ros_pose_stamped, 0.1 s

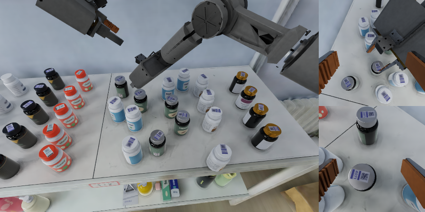R 581 64 136, 41 49 -77, 77 -64 0, 63. L 578 115 285, 23 -68 -70, -95 -32 0, 66. Base. Head 0 49. Camera 185 1 453, 66 0 -75, 1 -100 0
right_pose: {position: {x: 0.5807, y: 0.0636, z: 0.1359}, orientation: {x: -0.850, y: -0.401, z: -0.310, w: 0.144}}
right_gripper: {position: 0.0626}
left_pose: {position: {x: 0.5777, y: 0.1151, z: 0.2852}, orientation: {x: 0.749, y: -0.538, z: 0.314, w: 0.225}}
left_gripper: {position: 0.0658}
base: {forward: 0.0000, left: 0.0000, turn_left: 0.000}
head: {pan: -0.001, tilt: 0.853}

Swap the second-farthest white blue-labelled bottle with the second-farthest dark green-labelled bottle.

right_pose: {position: {x: 0.5807, y: 0.0633, z: 0.1359}, orientation: {x: -0.850, y: -0.401, z: -0.311, w: 0.143}}
right_gripper: {position: 0.0603}
left_pose: {position: {x: 0.5777, y: 0.1148, z: 0.2852}, orientation: {x: 0.749, y: -0.538, z: 0.314, w: 0.225}}
base: {forward: 0.0023, left: -0.0016, turn_left: -0.007}
head: {pan: 0.000, tilt: 0.850}
